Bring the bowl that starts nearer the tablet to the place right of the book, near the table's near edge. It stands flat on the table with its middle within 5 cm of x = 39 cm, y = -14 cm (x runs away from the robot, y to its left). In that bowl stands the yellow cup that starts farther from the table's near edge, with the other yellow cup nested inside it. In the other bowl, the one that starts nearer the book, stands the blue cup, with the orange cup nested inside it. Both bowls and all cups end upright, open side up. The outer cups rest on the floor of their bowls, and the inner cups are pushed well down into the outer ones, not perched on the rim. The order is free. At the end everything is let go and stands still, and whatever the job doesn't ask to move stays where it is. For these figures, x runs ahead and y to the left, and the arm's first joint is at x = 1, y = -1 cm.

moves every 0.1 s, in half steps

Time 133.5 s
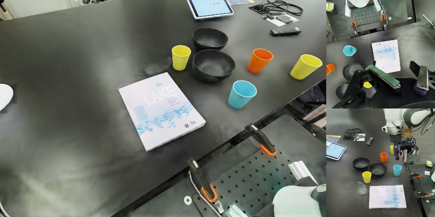C554 R510528325503598483404498471089e578437242

R518516504500500500460
R537532511502500501460
R571562522503500503460
R602584532505500504461
R629602536508500506471
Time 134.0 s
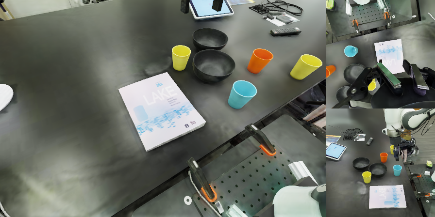C554 R519537328501598483404496472054e579437242

R640608536509498509480
R641612533511498510488
R640610530513498510500
R637610528513498510500
R634612529513498510500
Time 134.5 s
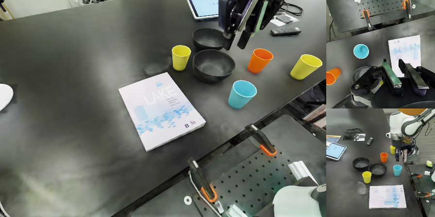C554 R545559335494599488404491472038e581437244

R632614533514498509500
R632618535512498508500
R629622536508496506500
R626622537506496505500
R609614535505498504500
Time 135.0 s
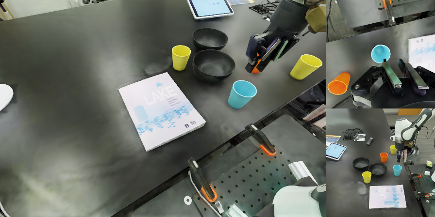C554 R569580340488599495405487471038e581437256

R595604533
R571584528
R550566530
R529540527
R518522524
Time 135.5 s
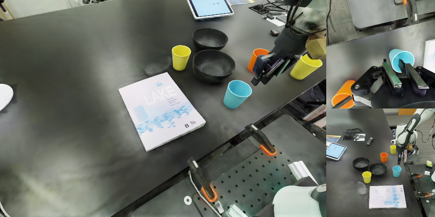C554 R579594342488599495405487471038e578439272

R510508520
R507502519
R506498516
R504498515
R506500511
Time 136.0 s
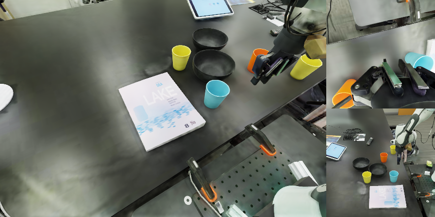C554 R580594344488599495405487471038e578440274

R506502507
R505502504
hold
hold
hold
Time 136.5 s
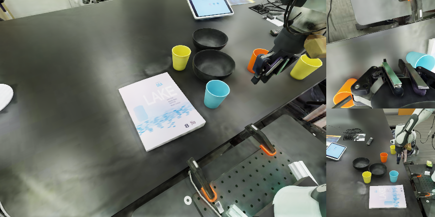C554 R581594345488599496405487471038e577440275

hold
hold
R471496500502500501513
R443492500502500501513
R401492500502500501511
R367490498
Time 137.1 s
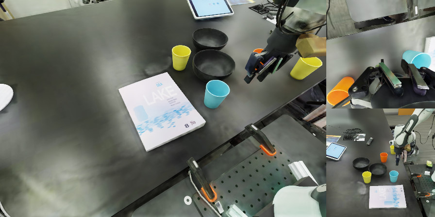C554 R573594346488599496406487469051e576440275

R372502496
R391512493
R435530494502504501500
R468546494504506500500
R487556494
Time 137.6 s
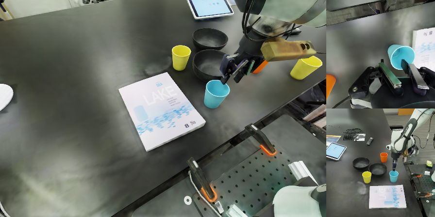C554 R557597346486599498405487470051e570441278

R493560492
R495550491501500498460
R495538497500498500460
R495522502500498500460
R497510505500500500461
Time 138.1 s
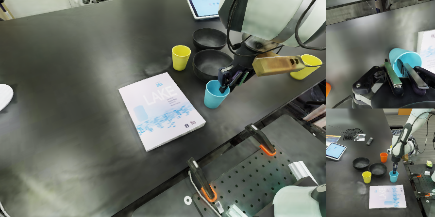C554 R556605344487599498405488470026e566445285

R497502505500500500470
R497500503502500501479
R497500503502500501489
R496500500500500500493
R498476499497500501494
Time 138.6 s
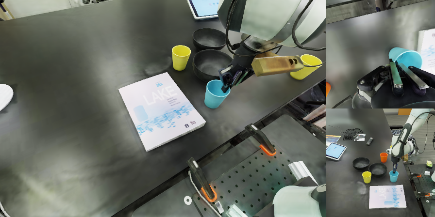C554 R556605345487599499405488470007e567445284

R498454499494500499494
R498408504494500499494
R497366503495502502494
R498344523497504503494
R503336541497504503494
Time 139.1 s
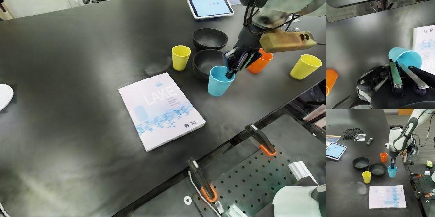C554 R557590350488599498406488469007e572441276

R511368576
R523404608
R531456627494502499494
R534500639491500496494
R531534629491498496494
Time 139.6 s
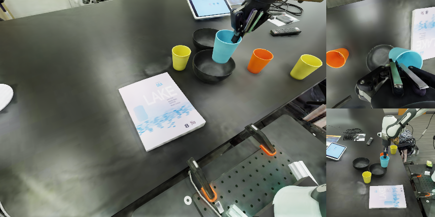C554 R560574371486599501405487470007e574440275

R523554617488498497494
R516558585490498498494
R510552560490498498494
R505532533492500498494
R500512515493500501494
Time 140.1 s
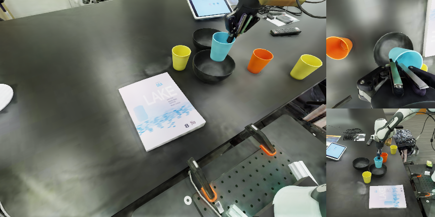C554 R563584385489599498405489471007e569448291

R497496505
R496490498
R497488497
R496490494
R498490495
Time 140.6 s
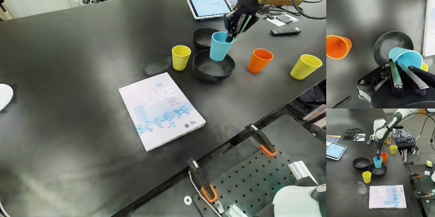C554 R563584386488599497405488471007e568449293

R500494496
R500496496
R502498496
R501498498
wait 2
R500516504
R501534512
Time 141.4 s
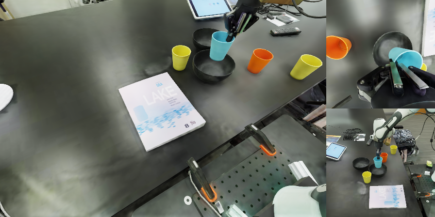C554 R562584386487599495405486471007e568449293

R501560512
R502582514
R501594516
R501596518
R501586518
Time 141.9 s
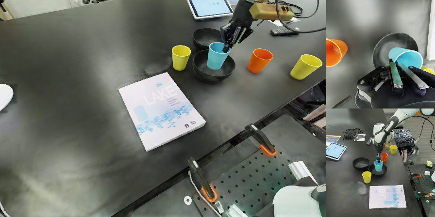C554 R563595385486599494405485471007e567453299

R501574521505500498494
R501554521505500498494
R501542521505500498494
R502528519506500496494
R501522518506500496494
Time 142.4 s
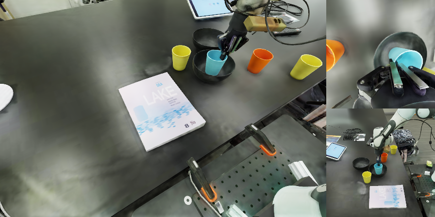C554 R563603385487599493405485471007e566457304

R500514515505500498532
R500510515505500498532
R504484515505500498530
R507460514505500498521
R512422526505500498513
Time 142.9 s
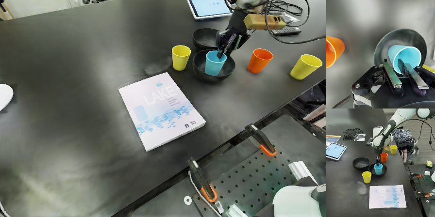C554 R563600388486599495406485470036e566457304

R520390533
R537392572
R550410605
R562458641497504497500
R572504663495504496500
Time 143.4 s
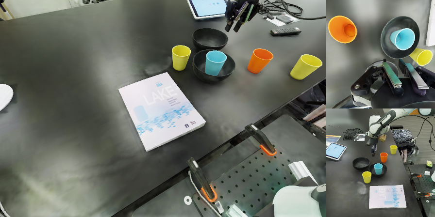C554 R568580403483599498406483470038e570457303

R574554678494502495500
R569590684494500493500
R552612668495498496500
R537618652
R518602618
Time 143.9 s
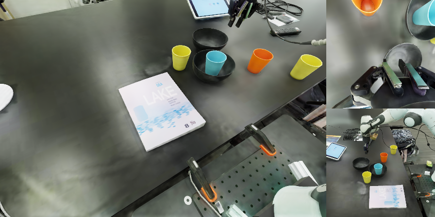C554 R580592428484599495406483471038e574479322

R506586587
R498558556
R496534538
R495518524
R498510519
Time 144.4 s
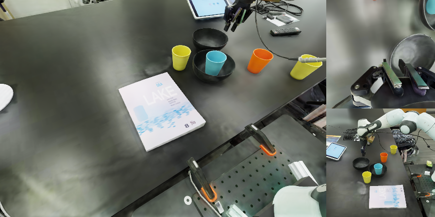C554 R580600436485599494406484469038e576492328

R500508513
R500508509
R500506504
hold
hold
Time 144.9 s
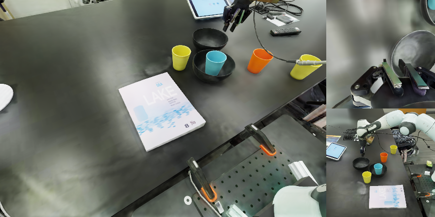C554 R580601438484599495406484471038e576495329

hold
R503498497
R503498497
R503498497
R503498497
R502498496
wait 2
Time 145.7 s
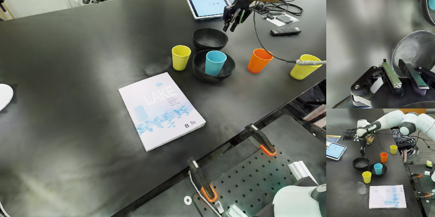C554 R580601438485599495406484471038e576495329

R494516499503500499500
R486534502506500501500
R484550501506500501500
R487562500
R491556500505500498462
R495546502505500498462
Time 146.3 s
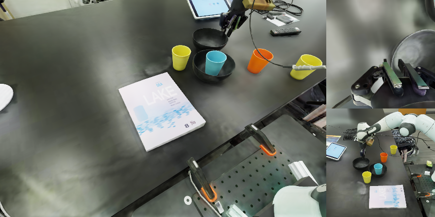C554 R578608437485599496406484471031e576497329

R496528505505500498465
R497516505504500500474
R497510505504500500483
R497508505504500500492
R498484504501500498494
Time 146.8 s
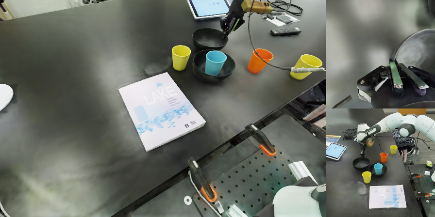C554 R578609437485599496406484471006e575498329

R498458504498500499494
R498410504498500499494
R500370500
R502346477
R503342455
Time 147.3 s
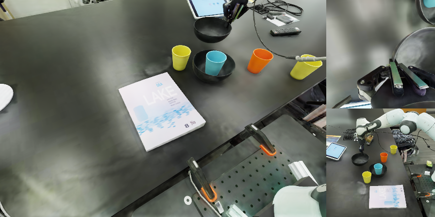C554 R578593439485599497406485470006e575490327

R506362401
R507384353
R506412311494500499495
R505430290
R504450277
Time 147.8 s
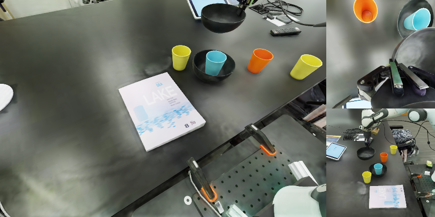C554 R579575419486599495405485472006e575466312

R504462268
R505474266
R504482268
R502492272504496502495
R503500276505496503495
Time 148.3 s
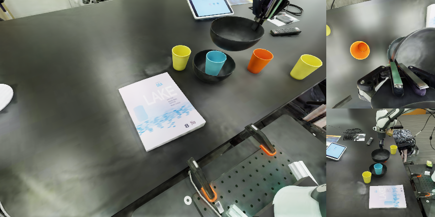C554 R581572383486599493405485473006e576446287

R501516284505496503495
R500528295507496503495
R499544326507496503495
R499554356507496503495
R497554402507498503495
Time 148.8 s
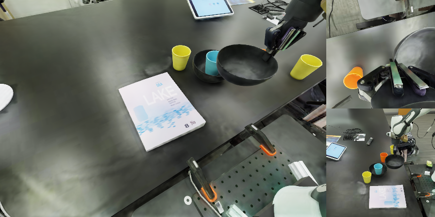C554 R582580352486599493405485472006e580438268

R500550438505498503495
R499530469505498503495
R498516486505498504495
R495506496505500504495
R496504498505500504495
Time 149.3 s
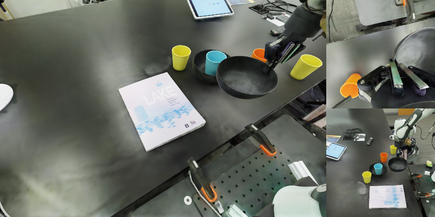C554 R582585347487599493405486471006e580438267

R497504497
R497504497
R498504495
R497502497
hold
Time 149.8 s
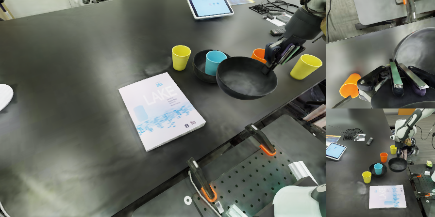C554 R582586347485599495406485471006e580438267

hold
hold
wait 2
R497518505
R495540511
R496568509
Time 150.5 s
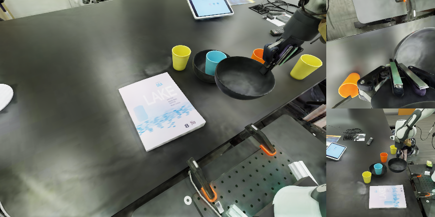C554 R581587347484599497406484471006e580439269

R499592506
R503604503
R503608503495498496495
R502598510
R500586513
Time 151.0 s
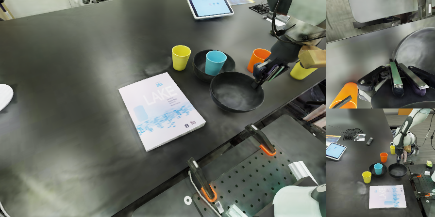C554 R581602346485599496405485471006e576443283

R501566518
R501550518
R501534518
R499522517
R498514514499500502533
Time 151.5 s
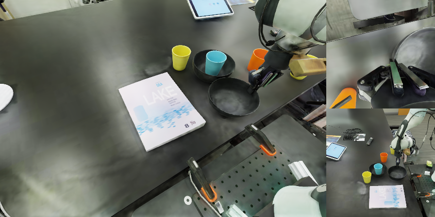C554 R581608346486599496406485471006e574447291

R499512513499500502533
R501490512499500502531
R506468511499500502522
R513430515497500501514
R517394517497500501505
